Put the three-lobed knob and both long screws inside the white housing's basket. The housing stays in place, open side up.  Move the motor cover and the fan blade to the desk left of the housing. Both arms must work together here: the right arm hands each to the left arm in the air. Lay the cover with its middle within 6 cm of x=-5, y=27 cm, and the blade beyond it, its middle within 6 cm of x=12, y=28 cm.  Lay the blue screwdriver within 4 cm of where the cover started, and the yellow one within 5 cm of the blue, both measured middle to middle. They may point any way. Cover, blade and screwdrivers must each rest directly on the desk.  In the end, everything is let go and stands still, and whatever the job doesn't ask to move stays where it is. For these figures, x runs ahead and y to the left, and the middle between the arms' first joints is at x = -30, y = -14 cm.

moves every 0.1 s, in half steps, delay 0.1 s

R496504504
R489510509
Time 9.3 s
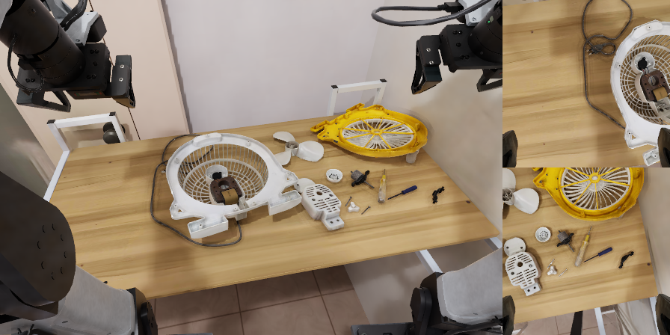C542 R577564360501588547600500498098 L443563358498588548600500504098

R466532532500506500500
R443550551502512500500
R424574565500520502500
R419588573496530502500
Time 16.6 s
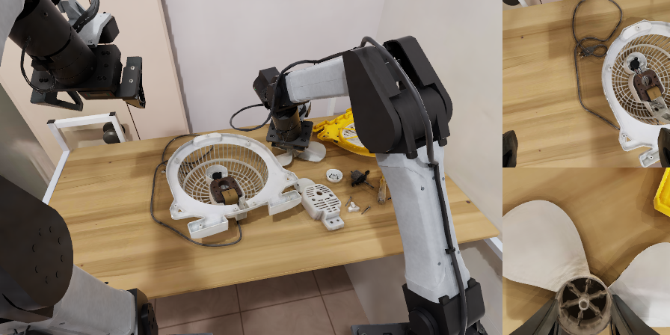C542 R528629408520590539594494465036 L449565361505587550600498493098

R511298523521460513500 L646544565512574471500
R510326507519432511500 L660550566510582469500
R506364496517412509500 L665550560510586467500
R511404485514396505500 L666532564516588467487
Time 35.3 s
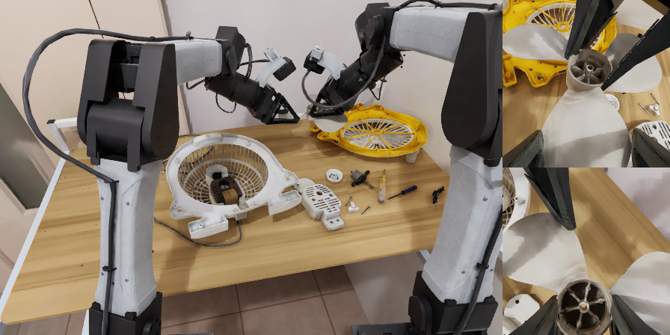C542 R536598401445578531546498589036 L524598398583555508523478405058

L498508506502500502488
L496510508500498504491
L493512510500496506500
L493514510500496506500
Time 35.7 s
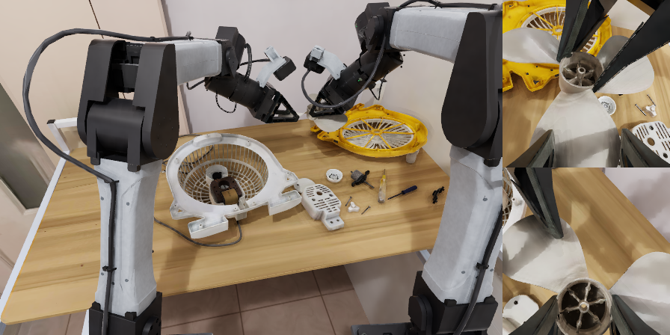C542 R536598401445578531547498588036 L525597397584553506521478405046

L493514510502496506500
L493514510502496506500
L493514510500496506500
L493514510500496506500
L493514510502496506500
L493514512502496506500
L493514510500496506500
L493514510502496506500
L493514512502496506500
L493514512502496506500
L493514512502496506500
L493514512502496506500
L493514512502496506500
L493514510502496506500
L493512510502496506500
L493512510500496506500
L493512510500496506500
L493512510502496506500
L493510510502496506500
L493510510500496506500
L493510510502496506500
L493510510502496506500
L493510510502496506500
L493510510502496506500
L493510510500496506500
R500500500 L493510510502496506540
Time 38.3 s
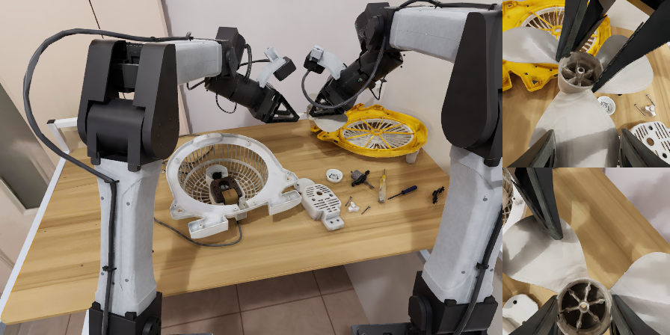C542 R536598401445578531546497589036 L525598397585553506521478405045

L493510510502496506540
R504500504 L498494506500498502520
R508506504500502494500 L504470500
R510510507500504492500 L508466500502506492500
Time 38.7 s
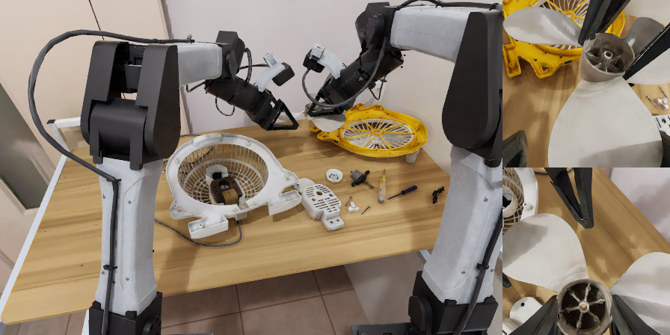C542 R534597400442576529544499590036 L523602399581558509526478406085

R511510509500504492500 L510468501503506490500
R511510509500506492500 L510474501503506490500
R511508509500504492500 L508474502503506490500
R511508509500504494500 L510470507507506490500
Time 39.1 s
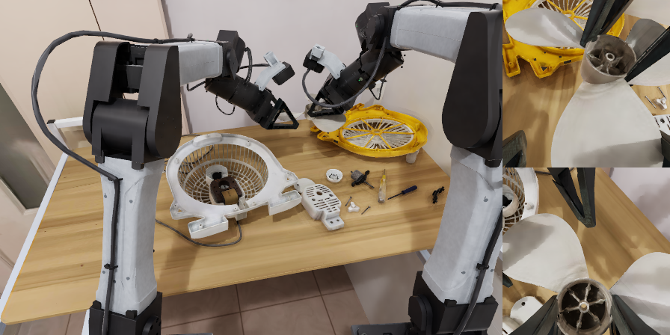C542 R534597400442576529544499590036 L523602399581558508525477406085

R509508509500504494500 L509466511511506489500
R509508509500504494500 L506478504507504490500
R507508508500504494500 L504490496502504492500
R508508506500504494500 L504490496500504492500
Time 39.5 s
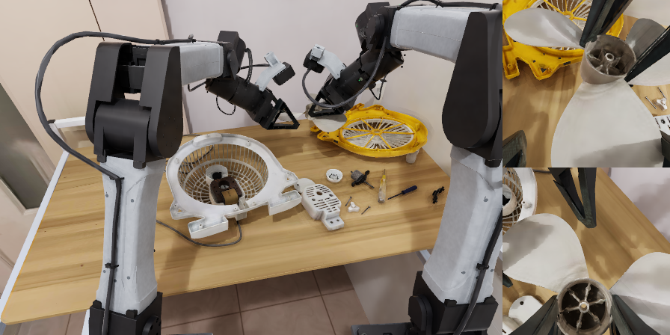C542 R535597400443577530545498590036 L523602400581558507524478406085

R508508506500504496500 L504492494500504494500
R508508506500504496500 L502490494500504494500
R508508506500504496500 L502490496500504494500
R508508506500504496500 L504490496500504494500
R508508506500504496500 L504490496500504494500
R508508504500504496500 L504490496500504494500
R508508504 L502488496502504494500
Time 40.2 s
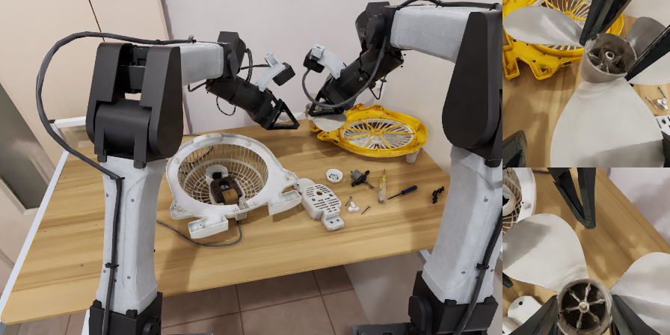C542 R535597400443576530545498589036 L523602400581558507524477406085

R508510502 L504484494502504492500
R508510502498502496500 L504484494502504492500
R508510500498504496500 L504484492500504494500
R508510500496504496500 L504486492500504494500
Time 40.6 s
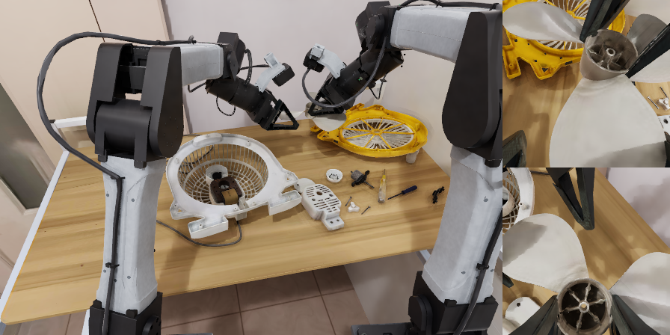C542 R535597401443576531545497589036 L523603400581557507524478405085

R508510500496504496500 L504486492500504494500
R508510500498504496500 L504484492500504494500
R508510500498504496500 L504484492500504494500
R508510500496502496500 L504484492500504494500
R508510500496502496500 L504484492500504494500
R508510500498504496500 L504484492500504494500
R508510500498504496500 L504486492500504494500
R508510500496504496500 L504486492500502494500
R508510500496504496500 L504488494
R508510500498504496500 L504488492
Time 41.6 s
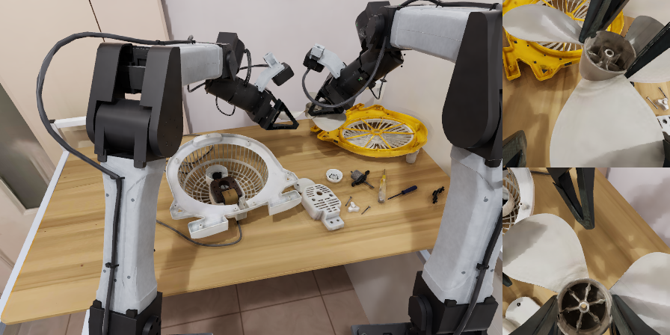C542 R535597401443576531545497589036 L523602400582557507523478405085

R508510500498502496500 L504488492
R504506500 L502488492
R500500500500500500500 L503490490
L501488486502500496500
L499486484
L497478486
L499462490
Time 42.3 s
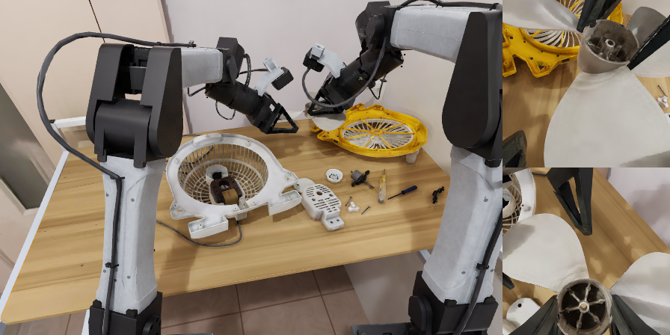C542 R534596401442576530544498590036 L523605399582556506523476406085

L500458492506498496500
L501458490506498496500
L501458490506498496500
L503462490
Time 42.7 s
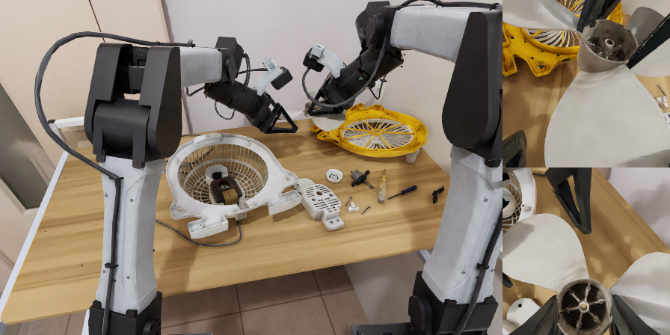C542 R534596401442576530544498590036 L523604399582556507523477405085

L502466492
L502468492
L502468492
L502468492
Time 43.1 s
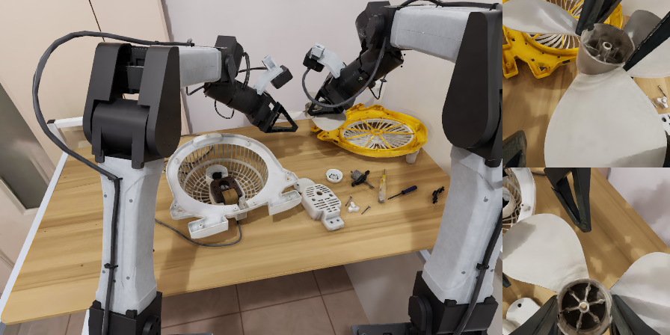C542 R535596401442576531544498590036 L523603399583556507523478405085

L502468492
L503468490
L502468492
L502472492
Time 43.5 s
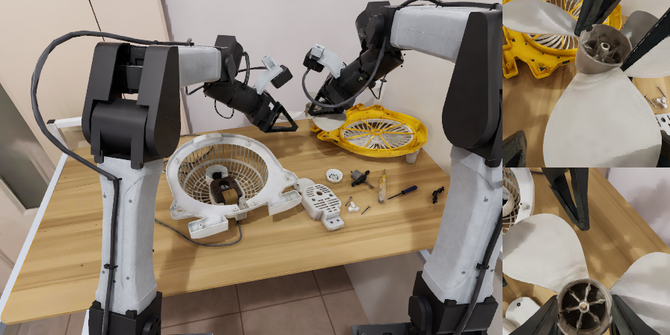C542 R535597401443576531545497589036 L523602399583556508523478405085

L502478494
L502480494
L502480492
L502480494
L502480494
L502480494
L502480494
L502480494
L502482494
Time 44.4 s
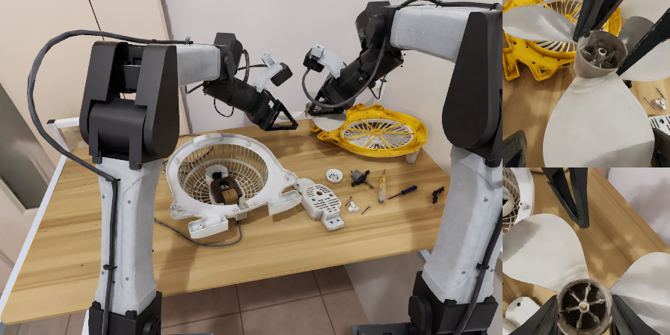C542 R535597401443576531545497589036 L523601399583555508524479405085

L502488494
L502496496
L502502496
L502504498
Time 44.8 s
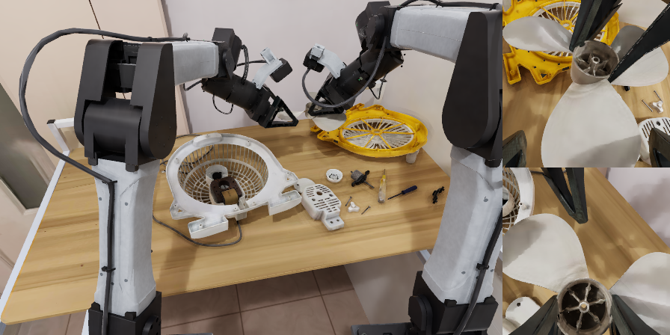C542 R535597401443576531545497589036 L522599398583555509524479405085

L502504498
L504502498
L502502498
L504502498
L504502498
L504502498
L502502498
L504502498498502500494
L502502498498502500494
L502502498500502500488
L504502498500502500488
L504502498498502500488
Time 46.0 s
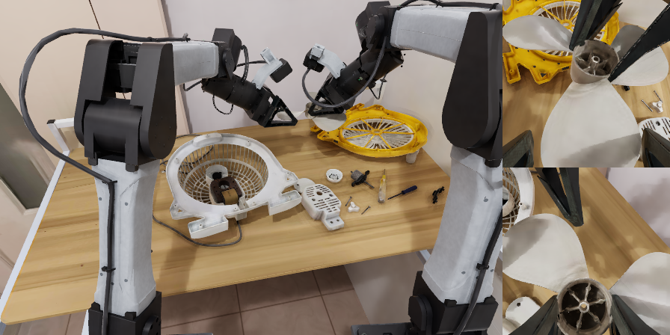C542 R535597401443576531545497589036 L522599398583555509524479405073

L502502498498502500488
L502502500500500500488
L502502502500500502488
L502502502500500502488
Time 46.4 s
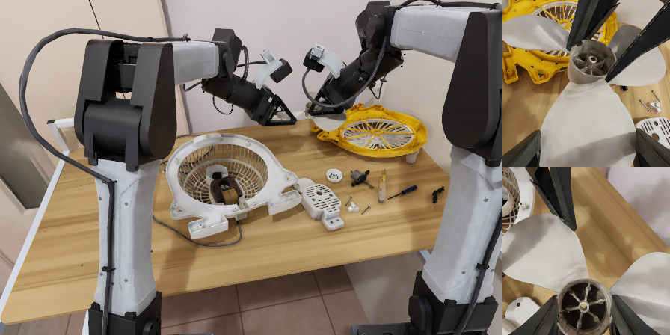C542 R535597401443576531545497589036 L523599398583555508524478405063

L502502502500500502494
L502502502502500502494
L502502502502500502494
L502502502500500502504
